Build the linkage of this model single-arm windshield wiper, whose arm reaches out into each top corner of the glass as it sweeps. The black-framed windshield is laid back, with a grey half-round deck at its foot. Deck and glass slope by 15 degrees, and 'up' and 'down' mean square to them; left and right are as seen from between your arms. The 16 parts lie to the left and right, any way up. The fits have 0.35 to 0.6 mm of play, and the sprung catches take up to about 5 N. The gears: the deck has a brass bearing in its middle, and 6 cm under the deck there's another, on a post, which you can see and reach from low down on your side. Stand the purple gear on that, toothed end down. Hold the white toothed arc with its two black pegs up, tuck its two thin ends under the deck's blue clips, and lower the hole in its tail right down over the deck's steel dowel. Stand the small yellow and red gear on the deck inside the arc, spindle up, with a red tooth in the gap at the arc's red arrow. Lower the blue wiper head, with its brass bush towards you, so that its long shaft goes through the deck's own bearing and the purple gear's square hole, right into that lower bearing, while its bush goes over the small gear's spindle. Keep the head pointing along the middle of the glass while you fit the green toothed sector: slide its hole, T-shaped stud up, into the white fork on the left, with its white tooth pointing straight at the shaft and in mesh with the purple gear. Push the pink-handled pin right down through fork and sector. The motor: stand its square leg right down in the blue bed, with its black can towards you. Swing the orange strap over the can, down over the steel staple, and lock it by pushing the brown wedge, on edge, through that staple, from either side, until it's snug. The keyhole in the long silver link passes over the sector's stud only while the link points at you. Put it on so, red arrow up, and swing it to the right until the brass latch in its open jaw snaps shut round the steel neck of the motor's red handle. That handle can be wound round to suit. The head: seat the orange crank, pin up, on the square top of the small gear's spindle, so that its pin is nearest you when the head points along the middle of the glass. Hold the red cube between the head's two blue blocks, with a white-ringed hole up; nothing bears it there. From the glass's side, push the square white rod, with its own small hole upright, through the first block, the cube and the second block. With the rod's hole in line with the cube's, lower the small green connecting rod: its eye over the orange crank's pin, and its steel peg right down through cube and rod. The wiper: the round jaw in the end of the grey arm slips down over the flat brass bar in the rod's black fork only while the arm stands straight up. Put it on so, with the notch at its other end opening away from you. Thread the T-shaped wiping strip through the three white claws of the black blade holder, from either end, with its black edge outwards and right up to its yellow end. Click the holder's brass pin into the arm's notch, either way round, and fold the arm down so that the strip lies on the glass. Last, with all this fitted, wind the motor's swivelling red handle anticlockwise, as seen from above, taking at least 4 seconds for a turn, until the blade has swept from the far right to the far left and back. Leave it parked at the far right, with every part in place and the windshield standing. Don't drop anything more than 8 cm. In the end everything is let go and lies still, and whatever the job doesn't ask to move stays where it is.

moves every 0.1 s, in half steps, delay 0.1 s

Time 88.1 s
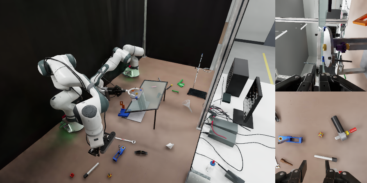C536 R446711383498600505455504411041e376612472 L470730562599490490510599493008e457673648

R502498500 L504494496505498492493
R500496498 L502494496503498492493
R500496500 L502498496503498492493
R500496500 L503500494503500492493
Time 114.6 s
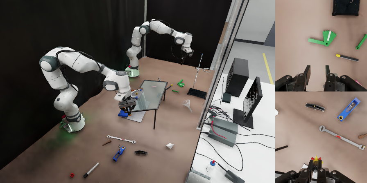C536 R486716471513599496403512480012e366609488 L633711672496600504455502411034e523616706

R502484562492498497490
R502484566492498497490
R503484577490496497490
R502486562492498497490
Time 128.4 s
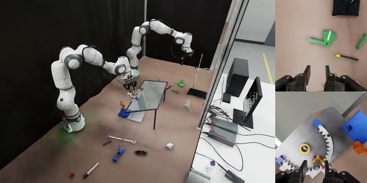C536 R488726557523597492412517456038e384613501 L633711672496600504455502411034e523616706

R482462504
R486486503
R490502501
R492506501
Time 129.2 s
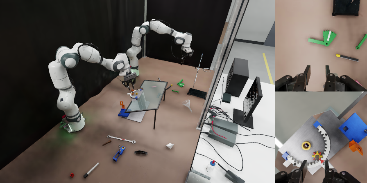C536 R486720557523597491412516455038e379611500 L633711672496600504455502411034e523616706

R500504502
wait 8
R501496472504496502524
R499494442505494507524
R500490412507490509523
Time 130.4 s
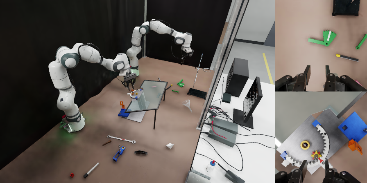C536 R485721557521597492412515455045e379611500 L633711672496600504455502411034e523616706

R500486414506490505511
R494480407506490503500
R489480405506488505500
R485478396506486505500
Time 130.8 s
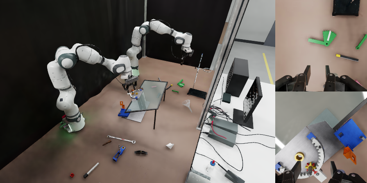C536 R486721547515599497413512453062e377611498 L633711672496600504455502411034e523616706

R486482412504490504500
R484482410504490504500
R480484408503488506500
R479484398505486509500
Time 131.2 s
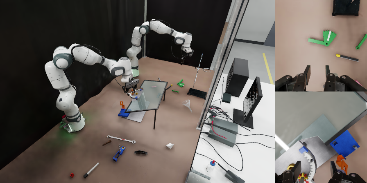C536 R486719535512599501415511449062e373610496 L633711672496600504455502411034e523616706

R482484414503490506500
R482484412503490506500
R482486412505488509500
R481486402507486511500
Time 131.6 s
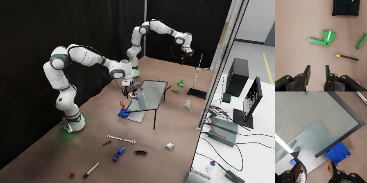C536 R486718523508600504417509445062e371610494 L633711672496600504455502411034e523616706

R483486418505488509500
R486486416505488509500
R486484416505488509500
R489484407507486509500
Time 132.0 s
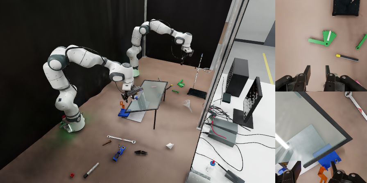C536 R484719510502600508419506441062e371609492 L633711672496600504455502411034e523616706

R491484423507490507500
R493486419507490507500
R494488417507488509500
R494492407507486511500
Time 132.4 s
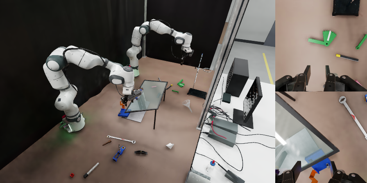C536 R483718499498599511422505438062e371609490 L633711672496600504455502411034e523616706

R499494426507490509500
R503500422507490511500
R506504418509488511500
R504506408509486513500
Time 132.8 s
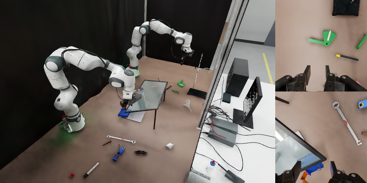C536 R482717487493599514425504434062e373610488 L633711672496600504455502411034e523616706

R507504424507490511500
R507506420507490511500
R506506416507488511500
R505508406509488513500
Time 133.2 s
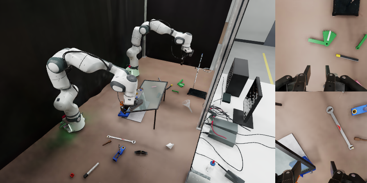C536 R482718476487598516428502431062e379611486 L633711672496600504455502411034e523616706

R505506420507490511500
R506510416507490511500
R504514414507488511500
R503516404509486511500
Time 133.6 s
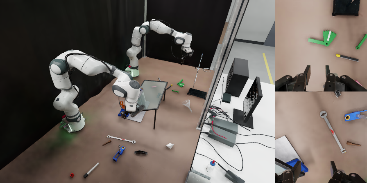C536 R481720465482596519431501428062e385612483 L633711672496600504455502411034e523616706

R504512418507490511500
R502516414507490511500
R502518412507488511500
R501522402507486513500
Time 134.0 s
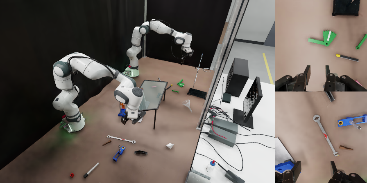C536 R481723454477595522434501425062e392615479 L633711672496600504455502411034e523616706

R500518418505490511500
R498522413505490511500
R496528409505488512500
R493530401505486514500
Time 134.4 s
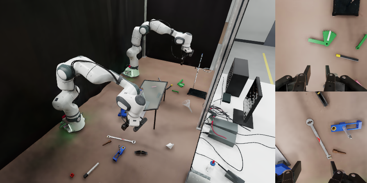C536 R481726443472593525437502422062e399619475 L633711672496600504455502411034e523616706

R494524415503488512500
R492532409503488512500
R489536407503486512500
R485540398503484514500
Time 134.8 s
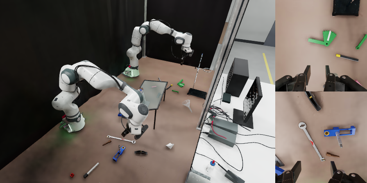C536 R481731433467590528440503420062e406625470 L633711672496600504455502411034e523616706

R486532412501486512500
R481540422499488512500
R476542434499488512500
R473542441499488512500
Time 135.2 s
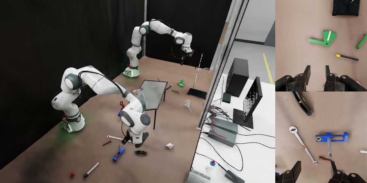C536 R480738424463588529444503417062e412631465 L633711672496600504455502411034e523616706

R473534449499490510500
R474528459497492508500
R473522467495492506500
R474518474495492506500
